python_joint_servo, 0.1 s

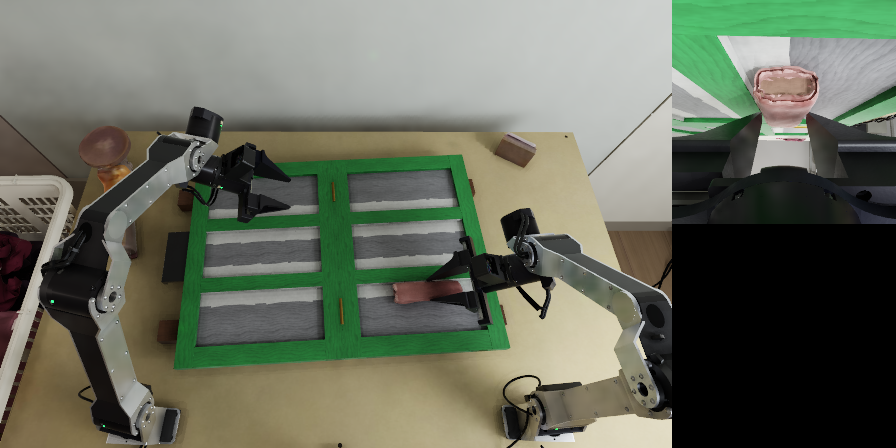R joints 6 92 44 -39 -56 -89, 232 -183 70, -5 81 -58, -100 -7 -1, 38. L joints -10 119 93 -43 52 64, 412 111 133, 4 -82 -57, 100 4 0, 61. Camera -1 15 810, 45 -1 -89, 0 -100 1
right.servo_j([0.104, 1.609, 0.769, -0.688, -0.979, -1.546])
right.gripper.move(0.038)
left.servo_j([-0.176, 2.073, 1.617, -0.743, 0.916, 1.124])
left.gripper.move(0.061)

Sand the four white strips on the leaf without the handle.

right.servo_j([0.040, 1.634, 0.792, -0.776, -0.975, -1.643])
right.gripper.move(0.000)
left.gripper.move(0.062)
